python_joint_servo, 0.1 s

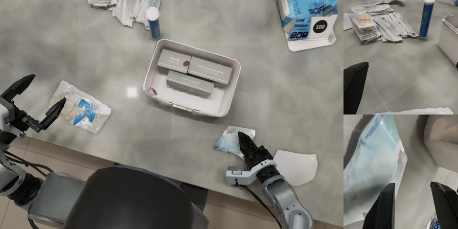R joints 17 -52 -6 -16 -53 -37 15, 198 -179 41, 57 54 -62, 46 41 79, 31. L joints 11 18 79 -41 -23 51 -82, 158 288 172, 91 -32 -25, -32 -95 3, 82. Camera 157 4 695, 7 2 -100, 31 -95 0
right.servo_j([0.292, -0.916, -0.104, -0.279, -0.920, -0.644, 0.253])
right.gripper.move(0.031)
left.servo_j([0.187, 0.319, 1.371, -0.719, -0.395, 0.887, -1.424])
left.gripper.move(0.082)

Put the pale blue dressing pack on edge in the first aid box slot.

right.servo_j([0.250, -0.878, -0.047, -0.219, -0.997, -0.636, 0.219])
right.gripper.move(0.030)
